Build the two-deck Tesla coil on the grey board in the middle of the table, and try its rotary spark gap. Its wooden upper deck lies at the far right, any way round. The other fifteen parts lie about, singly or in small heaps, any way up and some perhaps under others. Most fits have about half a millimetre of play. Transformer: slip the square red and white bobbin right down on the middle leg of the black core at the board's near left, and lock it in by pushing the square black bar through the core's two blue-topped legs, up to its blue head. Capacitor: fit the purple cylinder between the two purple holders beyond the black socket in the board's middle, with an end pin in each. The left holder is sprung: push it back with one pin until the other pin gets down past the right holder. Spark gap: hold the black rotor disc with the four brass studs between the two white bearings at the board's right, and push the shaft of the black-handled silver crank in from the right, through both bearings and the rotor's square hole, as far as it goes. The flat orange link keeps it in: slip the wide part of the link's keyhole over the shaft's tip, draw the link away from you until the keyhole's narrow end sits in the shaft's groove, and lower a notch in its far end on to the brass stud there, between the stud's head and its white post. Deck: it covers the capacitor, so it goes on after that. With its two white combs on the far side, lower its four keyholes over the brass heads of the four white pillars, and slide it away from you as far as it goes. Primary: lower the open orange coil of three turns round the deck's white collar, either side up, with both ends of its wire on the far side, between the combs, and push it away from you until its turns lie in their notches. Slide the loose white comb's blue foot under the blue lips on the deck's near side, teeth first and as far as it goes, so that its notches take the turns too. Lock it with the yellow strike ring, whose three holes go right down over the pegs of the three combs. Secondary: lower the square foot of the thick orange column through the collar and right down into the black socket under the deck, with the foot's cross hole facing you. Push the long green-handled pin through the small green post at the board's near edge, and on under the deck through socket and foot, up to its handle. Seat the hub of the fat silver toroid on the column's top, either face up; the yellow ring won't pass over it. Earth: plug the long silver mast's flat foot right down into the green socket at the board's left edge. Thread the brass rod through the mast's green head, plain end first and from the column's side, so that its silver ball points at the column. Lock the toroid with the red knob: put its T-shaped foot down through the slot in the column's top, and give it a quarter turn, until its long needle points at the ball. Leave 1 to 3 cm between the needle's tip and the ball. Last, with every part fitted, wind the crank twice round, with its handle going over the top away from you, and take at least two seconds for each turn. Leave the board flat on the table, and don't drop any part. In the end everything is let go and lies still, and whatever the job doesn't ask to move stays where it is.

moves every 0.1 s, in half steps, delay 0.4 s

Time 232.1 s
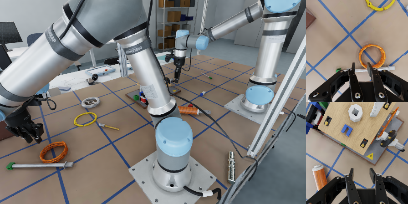C533 R544615497498600499527501596048 L372623361500600506600500496038

R587528546477456502500
R591528545477454504500
R594528542476454508500
R597528538476452510500
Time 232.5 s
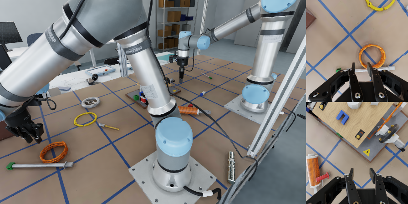C533 R553619502500600493512507599048 L372623361500600506600500496038

R597526534475452514500
R598526530476452518500
R597524526476452522500
R595522524477454526500
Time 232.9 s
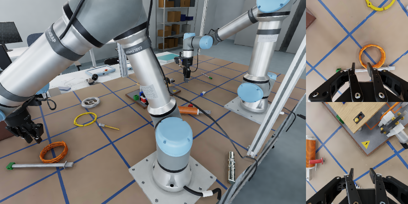C533 R564622508501599483493517598048 L372623361500600506600500496038

R592520519479454529500
R589518514480456531500
R583516511482456533500
R580514508485458536500
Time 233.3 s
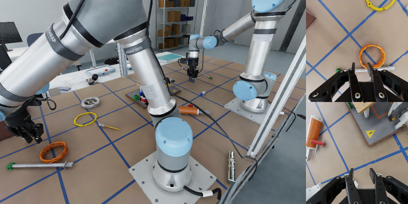C533 R575625512498596473472525593048 L372623361500600506600500496038

R574512505487460538500
R569510502489462541500
R565510502490464541500
R559508501493468539500
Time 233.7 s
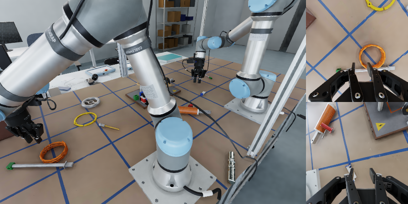C533 R586627514491593464452528583048 L372623361500600506600500496038

R553506500495470538500
R547504498497474538500
R541504497499476536500
R537502497502478533500
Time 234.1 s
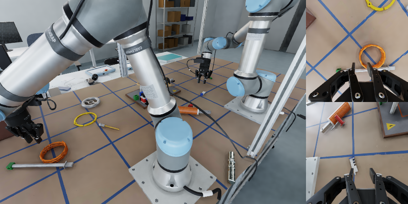C533 R594629514482589458435522573048 L372623361500600506600500496038

R531502498502482531500
R527502497503484527500
R523500498502488523500
R517500497501490516500
